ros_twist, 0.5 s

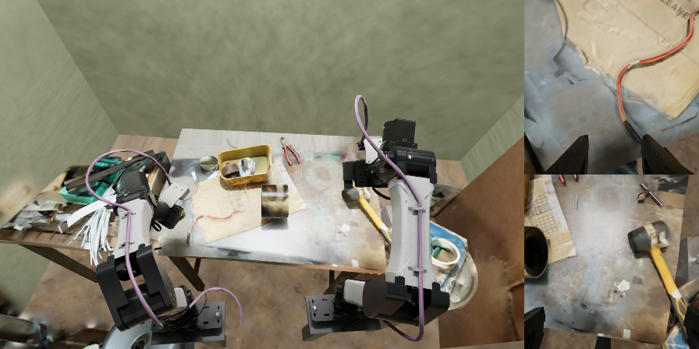R 275 -277 311, 48 0 -88, -2 -100 -1, 90. L 289 269 131, 37 -25 -89, -55 -83 0, 34. Camera -132 20 933, 57 -3 -82, -6 -100 0

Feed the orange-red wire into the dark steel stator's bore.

right_twist: {linear: {x: 0.000, y: 0.000, z: 0.000}, angular: {x: 0.00, y: 0.00, z: 0.00}}
right_gripper: {position: 0.090}
left_twist: {linear: {x: 0.002, y: -0.001, z: -0.041}, angular: {x: 0.00, y: -0.01, z: -0.13}}
left_gripper: {position: 0.034}
